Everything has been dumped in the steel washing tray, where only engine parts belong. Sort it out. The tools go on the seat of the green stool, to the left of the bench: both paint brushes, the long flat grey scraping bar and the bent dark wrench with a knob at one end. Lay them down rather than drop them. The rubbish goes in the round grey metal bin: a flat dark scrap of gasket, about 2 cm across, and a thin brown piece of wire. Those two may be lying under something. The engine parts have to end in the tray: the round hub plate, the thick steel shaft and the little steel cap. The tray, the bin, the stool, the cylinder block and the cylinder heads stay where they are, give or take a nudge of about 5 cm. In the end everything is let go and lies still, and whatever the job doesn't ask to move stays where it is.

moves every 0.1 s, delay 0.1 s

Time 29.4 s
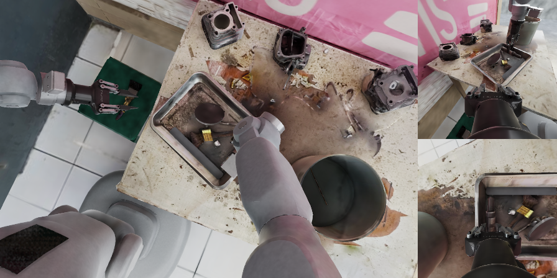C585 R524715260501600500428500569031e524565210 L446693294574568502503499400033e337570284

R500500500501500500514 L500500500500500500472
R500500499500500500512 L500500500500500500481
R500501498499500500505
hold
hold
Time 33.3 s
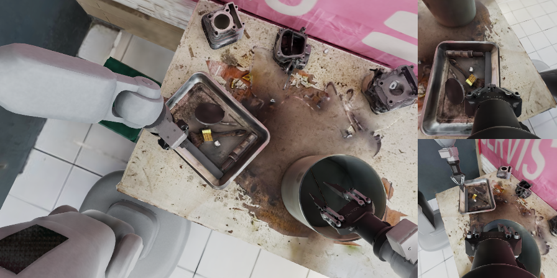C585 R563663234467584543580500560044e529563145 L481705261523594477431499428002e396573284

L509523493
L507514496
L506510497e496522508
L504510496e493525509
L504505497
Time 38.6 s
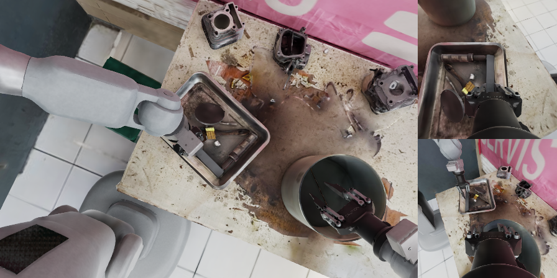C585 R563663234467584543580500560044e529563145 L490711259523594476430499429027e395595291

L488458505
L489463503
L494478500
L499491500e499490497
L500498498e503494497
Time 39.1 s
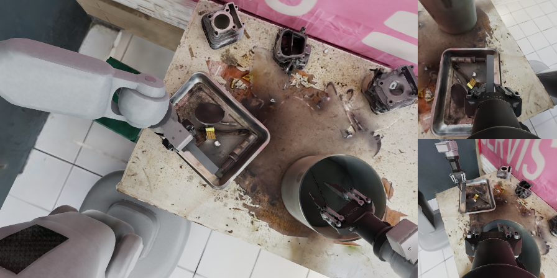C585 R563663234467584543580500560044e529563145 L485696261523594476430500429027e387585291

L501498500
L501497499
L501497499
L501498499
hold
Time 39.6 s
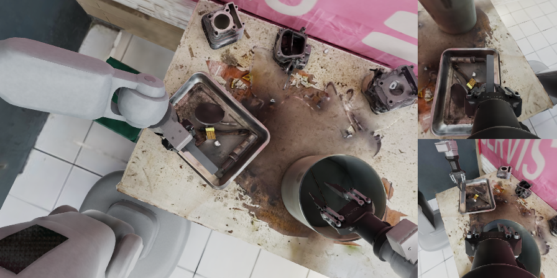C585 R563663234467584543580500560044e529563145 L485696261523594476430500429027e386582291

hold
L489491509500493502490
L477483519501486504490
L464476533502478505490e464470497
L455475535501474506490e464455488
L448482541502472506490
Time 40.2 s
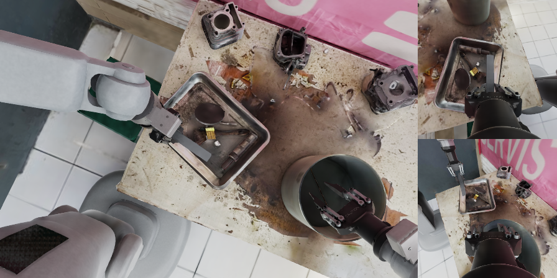C585 R563663234467584543580500560044e529563145 L475688269523596482449496414027e378575290

L445489542503472506490
L443495542502471505490e470462478
L444497543502471504490e471469480
L443502543502471503490
L446503542503471502490
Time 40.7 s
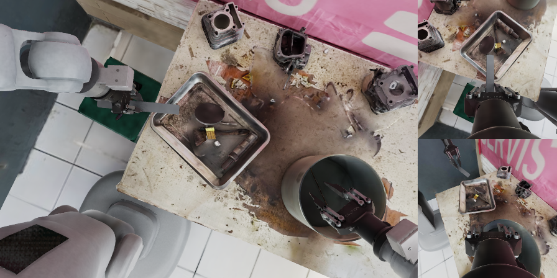C585 R563663234467584543580500560044e529563145 L449683291521598498499498400027e361557281

L451510536503471501490e480489489
L456516532502471500490e492488489
L461526527502471500490
L467533524503471499490
L475542515503471497490e505517514
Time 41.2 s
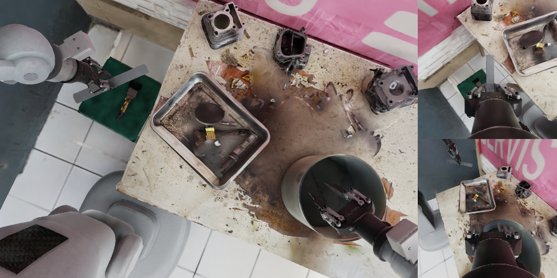C585 R563663234467584543580500560044e529563145 L428690309519597514550502414027e353555278

L479548511502471496490e505527520
L485557504502472496490
L490562502503472495490
L495567498501482497490e502565530
L498568499500492499490e500569526
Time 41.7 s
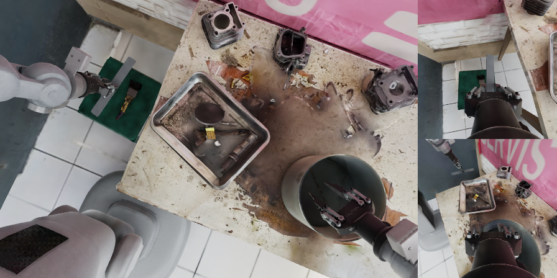C585 R563663234467584543580500560044e529563145 L421717314517594528586500448027e357573289

L499567502500496499490
L500567503
L500568503e512560509
L497568503e509562504
L497567504
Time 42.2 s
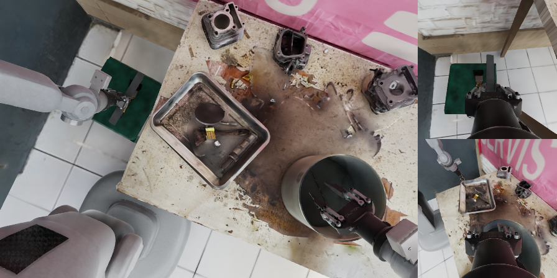C585 R563663234467584543580500560044e529563145 L421752313516594528588499452027e362604297

L500567505
L500564505
L499559505
L499543506
L499531506
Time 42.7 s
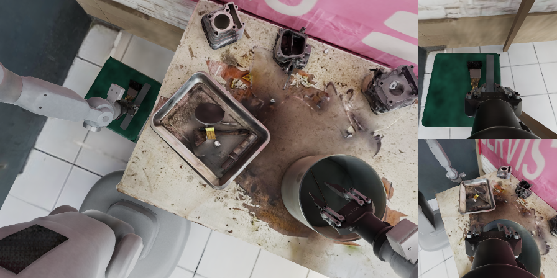C585 R563663234467584543580500560044e529563145 L421783313516595528588499453027e369630295

L500520506
L499516502
L499508501e508505498
L499503500e506500499
hold
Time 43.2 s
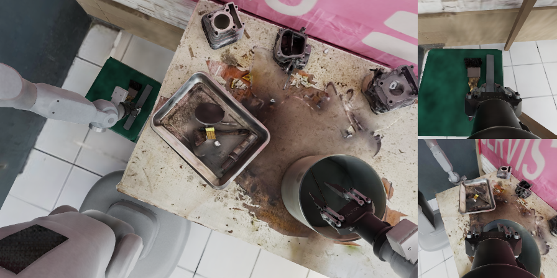C585 R563663234467584543580500560044e529563145 L421792314516594529588499453027e373638292

L499500502
hold
hold
hold
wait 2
R500500500500500500540 L500500500500500500514
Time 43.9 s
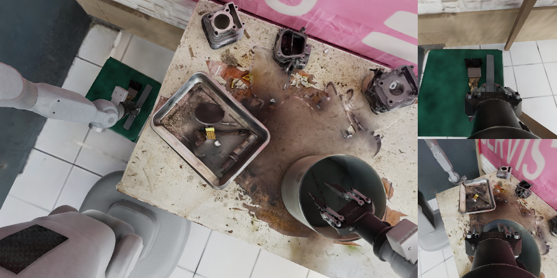C585 R563663234467584543580500560044e529563145 L421792314516594529588499453027e373638292

R500500500500500500540 L500500500500500500514
R500500500500500500540 L500500500500500500512
R500500500500500500529
R500500500500500500517
R500500500500500500508
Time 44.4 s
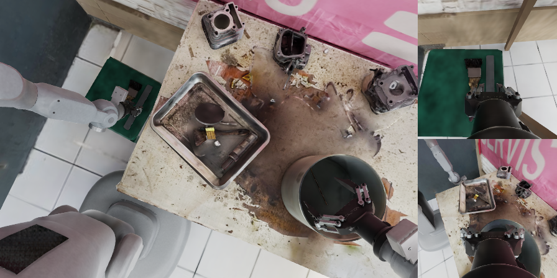C585 R563663234467584543580500560096e529563145 L421792314516594529588499453039e373638292

hold
hold
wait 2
R489506509498503500500 L500485500
R479511517495506500500 L500469500
R462518527492509500500 L500451499500505498500
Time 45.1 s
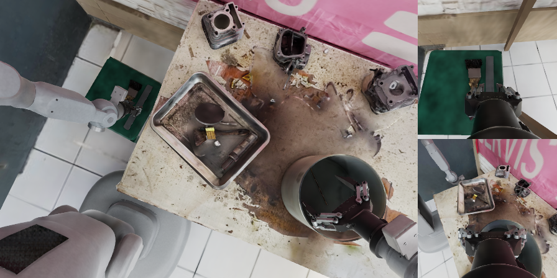C585 R560664238470585542583502556101e529561147 L422785315516594530588500453039e371631294

R455523533491511499500 L500444493499510497500
R447526534490511500500 L499440492498513496500
R447527534490512500500 L501440490498516495500
R446527535490512499500e505498533 L499439492499516494500
R446527534491512498500e503497543 L499439491500516494500
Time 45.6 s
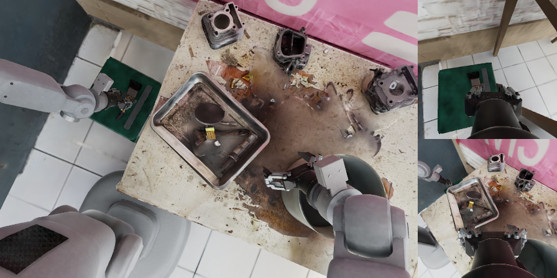C585 R541675254481592535593506535101e528556158 L423758314529593524576493435039e361607297

R447527534492513498500 L499439491501516494500e461452490
R448528533491513498500 L500439492501516494500e458456486
R448528534491513498500e483490574 L500439493502515493500
R449528535492512497500e471488582 L502438494503515492500
R453527533493512496500 L504440489503517491500
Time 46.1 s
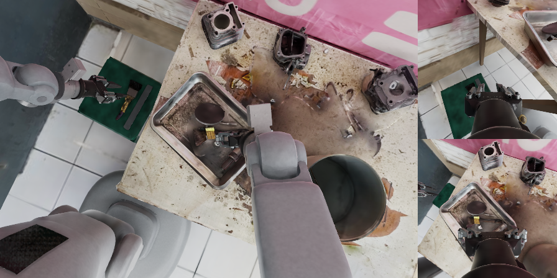C585 R516687273492596526600506507101e525554186 L424725312546587516552489415039e344583291

R456526531493513496500 L508440489504518491500
R465520527495510497500 L516445484506518490500e467481478
R472515522497507498500 L523448481508519488500e470489481
R488508512499504499500 L533462472507517488500
R495503505 L541472469507515489500
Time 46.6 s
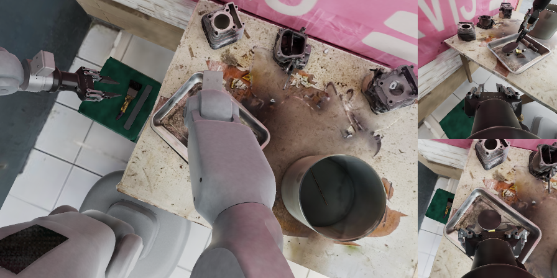C585 R499697286501598517599501488101e512554214 L432697305565576507519493402039e330571281

L537488469506512492500
L530498475504508494500
L516503485501504497500e504510507
L506501494e498506502
hold
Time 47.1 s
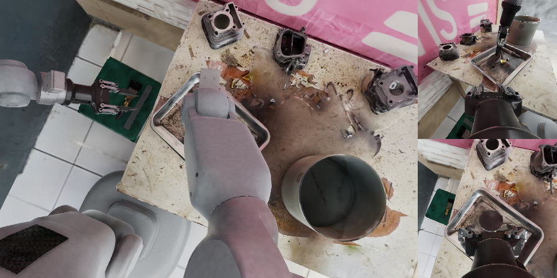C585 R498698286502598517599501488101e511555216 L446693294574568501503499400039e333573284

hold
hold
R501512502
R502524504
R501530503
R500529504
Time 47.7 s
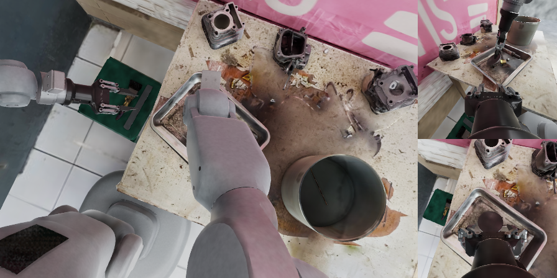C585 R499704288502598518599500488101e512559218 L446693294574567501503499400039e332573284

R499522503e510521509
R499516502e511518504
R499511502
R499510502
R499505502
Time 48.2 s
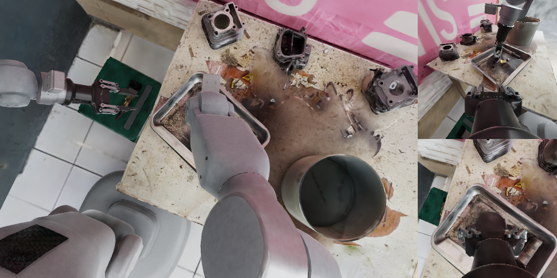C585 R499713289502598517599501488101e515567223 L446693294574567501503499400039e332573284

R499502501
hold
hold
hold
R499500500500499500460
R499500500500500500460
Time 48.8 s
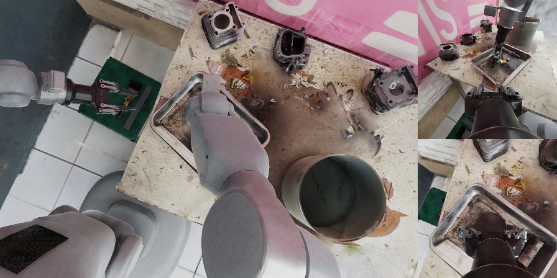C585 R499714289502598517599500488098e515567223 L446693294574567501503499400039e332573284

R499500500500500500460
R499500500500500500460
R499500500500500500460
R500489500
R500479500
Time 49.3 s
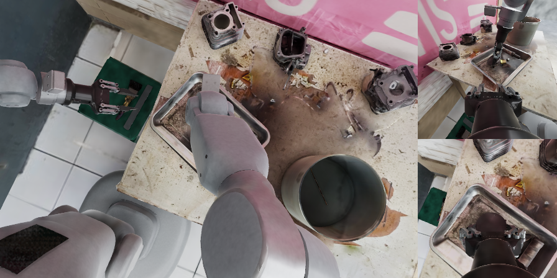C585 R499714289502599517599500488096e515567223 L446693294574567501503499400039e332573284

R501469502
R502467503
R501479503
R501491504e504499494
R500498502e504502497
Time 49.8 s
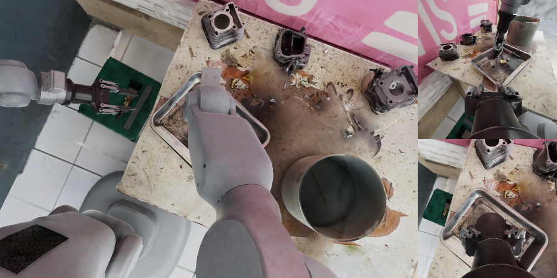C585 R499703289502599517599500488096e514560218 L446693294574567501503499400039e332573284

R500498502
R500498502
R500498502
R500498502
R501498502
R501499501
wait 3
R493500515
R485500529
R482510533
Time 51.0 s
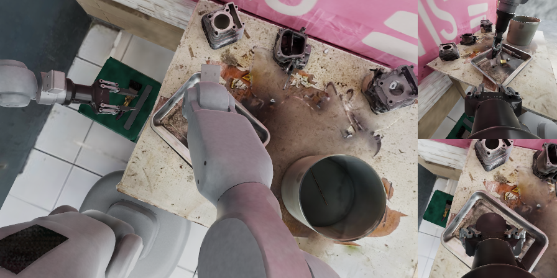C585 R497702293502598517599500488096e514562219 L446693294574567501503499400039e332573284

R486521528
R493526514e505530516
R496523505e512528507
R499519499
R498515499
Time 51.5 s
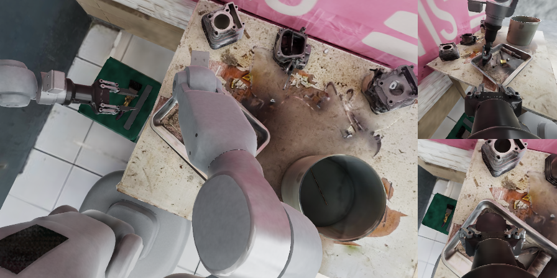C585 R493711302502598518599500488096e513572228 L446693294574567501503499400039e332573284

R499508500
R498504500e504506500
R498502500e504505499
R499502499
R500502498
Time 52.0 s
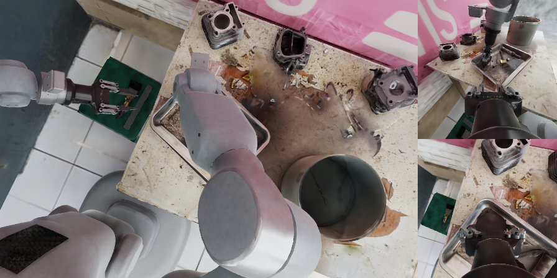C585 R493714302502598518599500488096e514575229 L446693294574567501503499400039e332573284

R500501498
R500501498
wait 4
R500501500499500500514 L500500500500500500489
R500501500499500500505 L500500500500500500489
R499500500500500500505 L500500500500500500491
R498501499
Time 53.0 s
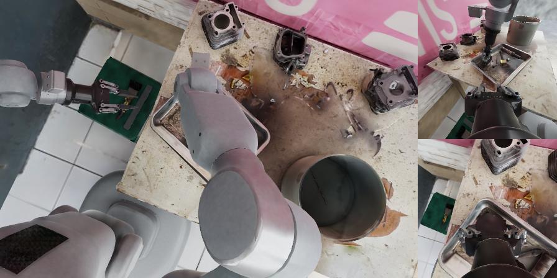C585 R493714302502598517599500488099e515575229 L446693294574567501503499400030e332573284

hold
hold
hold
R500484497
R500468495
R511455487502497501500
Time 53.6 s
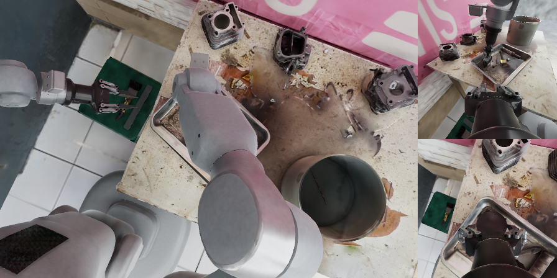C585 R492711301502599516599500488100e516573226 L446693294574567501503499400028e332573284

R520453477503493502500
R534463465504490503500
R539472460505488503500
R544478456505488504500e527490430
R542477458506488504500e518491432
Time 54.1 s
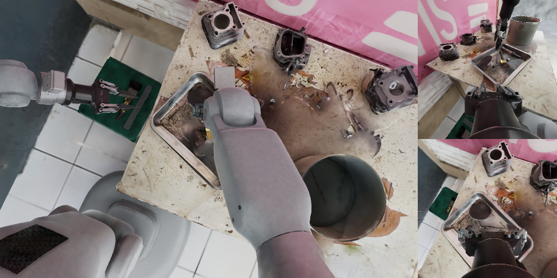C585 R507692287495597523600504506100e527564199 L446693294574567501503499400028e333573284

R545477458506488503500
R543477459506488503500
R543477460507489503500 L512501495500500502500
R544476461508489503500e496496445 L525502490500499504500
R546476461508489503500e491492455 L542502481500500506500
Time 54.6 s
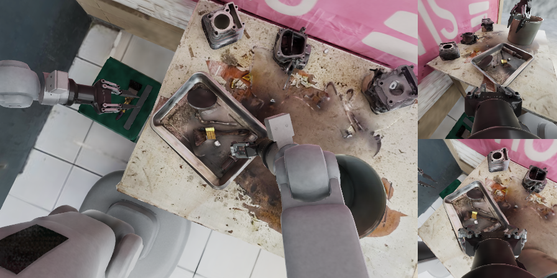C585 R528681266483594531595507530100e534564166 L449693294572569503505499400028e336573285

R550475460507489501500 L549504476499499508500
R548476460508490501500 L555503475499499508500
R548476460509490501500 L556503476500499508500e558506509
R546477462509490501500 L557503477500499508500e557510507
R546479463508490501500 L558503477499499508500
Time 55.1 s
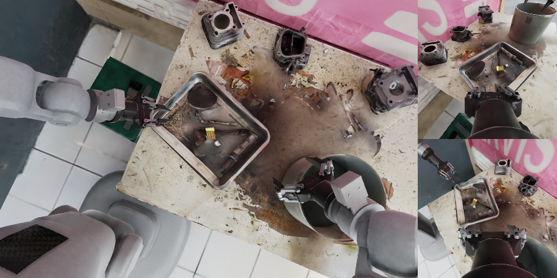C585 R550669246472588539585504552100e531564146 L473696283561579504509499400028e363573290

R538483471507493500500 L556502479500499508500
R531487478505496500500e502512488 L554502481500498507500e550521499
R515493488503497500500 L543501485500499505500e534527502
R506499496 L534501488500499504500
L519499495
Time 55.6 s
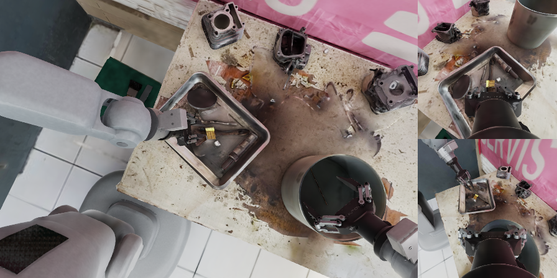C585 R563662235467584543580500561100e531569140 L497697273550587505512499401028e387581290

L508499497e504506501
Le497506503
hold
hold
hold
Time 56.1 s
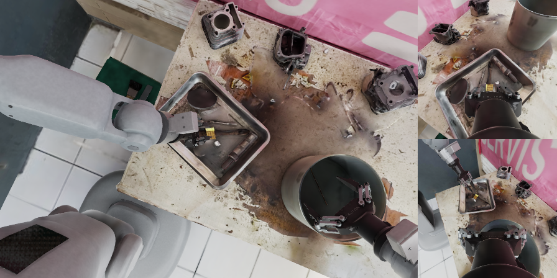C585 R563662234467584543579500561100e531569140 L500697272549587505512499401028e391584290

hold
L508513501
L516527502
L519536501e516541504
L520534503e512546504
L516526502
L513518502
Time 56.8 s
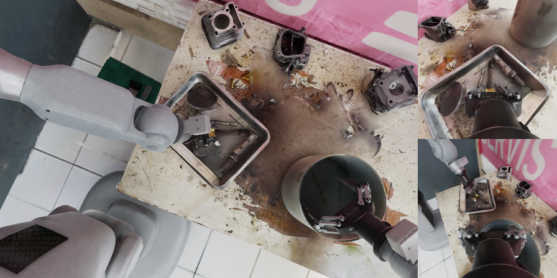C585 R563662234467584543579500561100e531569140 L507711273548587505512500401028e396598291

L509513502
L506512500e500523502
L504506500e496519503
L502502500
hold
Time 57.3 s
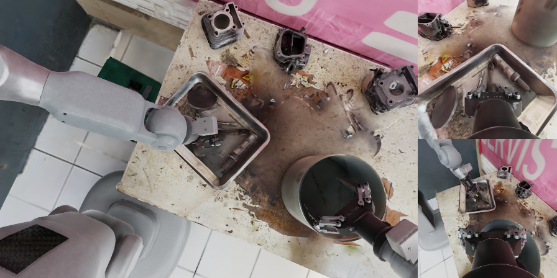C585 R563662234467584543579500561100e531569140 L511716274549587506512500401028e399606291

hold
hold
hold
L499501499500500500472
L499501499500500500472
L499501499500500500482
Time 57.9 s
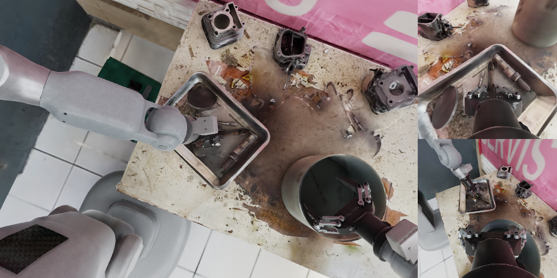C585 R563662234467584543579500561100e531569140 L511716274549587506512500401017e398606291

L500500500500500500483
L500500500500500500483
L500500500500500500483
L499489500
L498478500
L495463504
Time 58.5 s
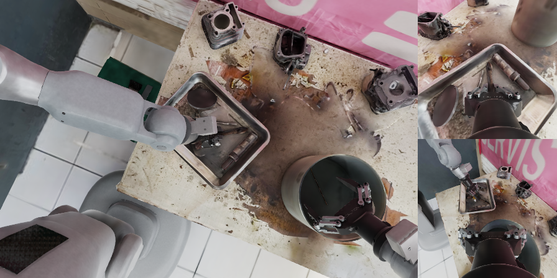C585 R563662234467584543579500561100e531569140 L510714274548587505512500401017e397605291

L490459505
L488460506e479476504
L489464504
L494478502
L499491500
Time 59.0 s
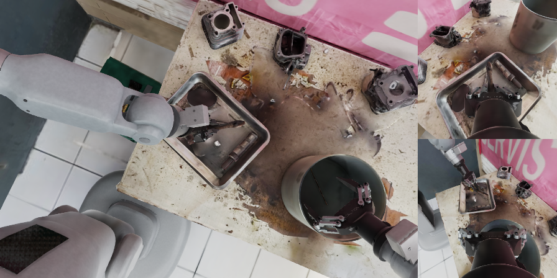C585 R563662234467584543579500561100e531569140 L506697276549587506512500401017e389594293

hold
hold
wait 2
L485498508500498500490
L469498515499495501490
L451498524499493501490
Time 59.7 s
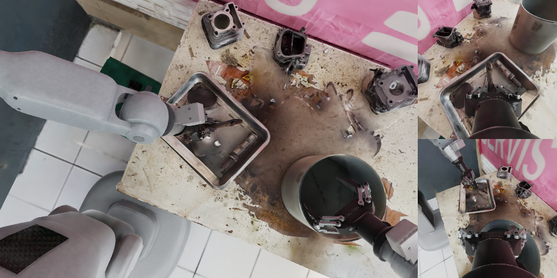C585 R563662234467584543579500561100e531569140 L501695278548587506514499401017e384592293

L443498524500493501490e453479502
L438498527500492501490e450475498
L437498525499492502490
L436500526499492502490
L438499525500492501490
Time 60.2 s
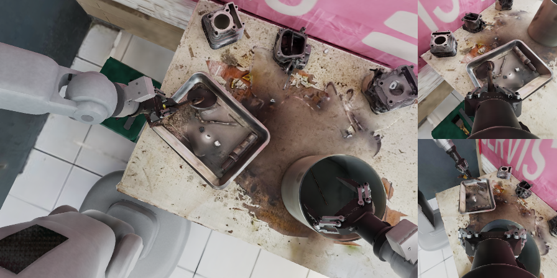C585 R563662234467584543579500561100e531569140 L472694292545588513528499404017e360584294

L438499525500492501490e449484486
L438498526500492501490e451482482
L437498528500492501490
L437500527499491500490
L438500527500491500490
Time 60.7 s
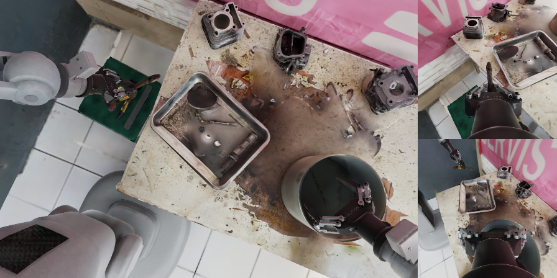C585 R563662234467584543579500561100e531569140 L438693308542589520544499410017e330580285

L438501527500491500490e456495472
L439507527500491500490e463496474
L439513528501490500490
L442527526500488500490
L448536525500487500490
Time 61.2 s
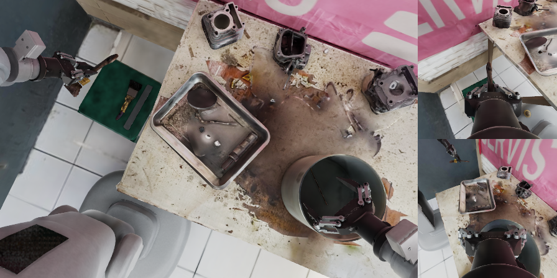C585 R563662234467584543579500561100e531569140 L410697321538588527557500418017e311582274

L457549519500488500490e495517502
L464557516501488500490e504520510
L475565510501489500490
L484567507501490500490
L493567504501491499490
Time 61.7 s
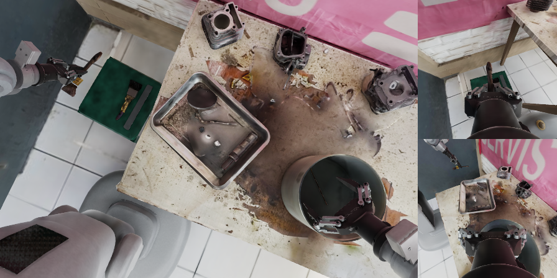C585 R563662234467584543579500561100e531569140 L393724329533588535573500432017e311594277

L496567503501492499490
L498568502501492500490
L499568503501492500490
L500568503501494499490
L499568504502495499490
